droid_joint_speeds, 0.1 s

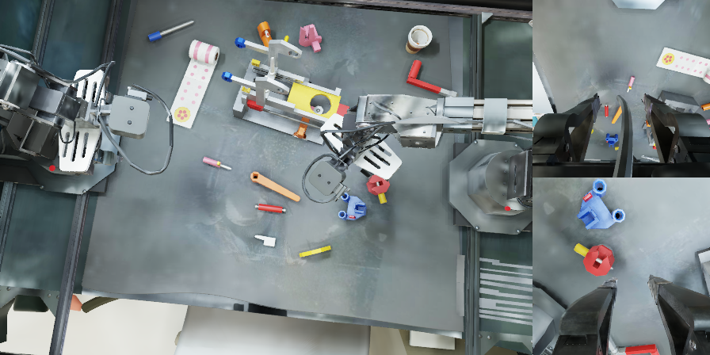R joints -5 4 18 7 76 -58, 2 -149 113, -13 -15 -98, 60 78 -20, 30. L joints -13 -39 29 3 86 -14, -33 280 253, -1 -24 -97, 100 1 -1, 49. Camera -196 22 919, 19 1 -98, 9 -100 1

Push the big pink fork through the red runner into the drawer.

[0.19, 0.18, -0.14, -0.04, 0.20, -0.47, 0.51, 0.00, 0.00, 0.00, 0.00, 0.00, 0.00, 0.17]
